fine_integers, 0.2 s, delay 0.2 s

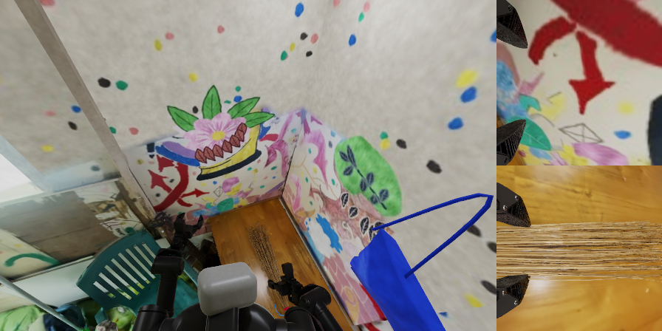R 307 -237 21, 49 29 -82, 31 -94 -14, 60. L 599 249 242, 96 -11 -26, -12 -99 -1, 92. Camera -49 -45 1340, 69 -2 -72, 0 -100 3
30725,-23710,2138,-27748,-3894,-8017,5953,59929,24903,24240,24428,-1566,18734,9240

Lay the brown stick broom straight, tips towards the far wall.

30795,-23743,2159,-27671,-3955,-8045,9216,59929,24902,24241,24428,-1566,18734,9240
